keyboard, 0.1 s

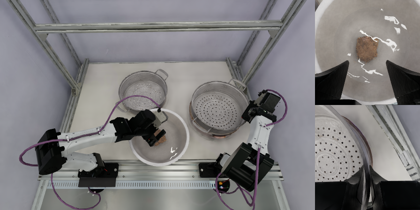R 438 813 410, 23 78 59, 85 12 -50, 9. L -38 824 328, 54 76 36, 56 0 -83, 84. Camera 953, -2 86 51, 100 2 0

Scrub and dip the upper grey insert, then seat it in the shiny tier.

R> x9
